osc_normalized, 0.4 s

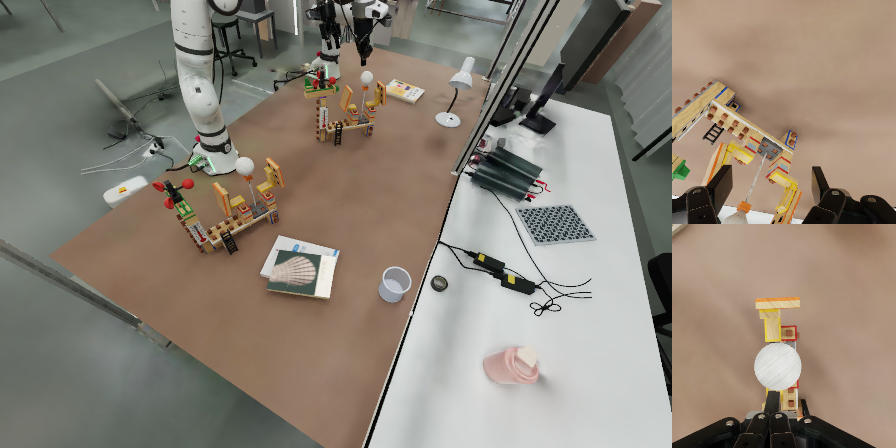R 428 -1 361, 11 13 -99, 76 -65 0, 0. L 213 141 329, 43 -25 -87, 12 97 -22, 70. Camera 865 -1173 860, -23 55 -80, 89 46 6

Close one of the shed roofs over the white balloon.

[0.003, -0.002, 0.003, 0.000, 0.000, 0.000, 1.00, 0.002, -0.002, 0.001, -0.002, 0.009, 0.006, -0.58]
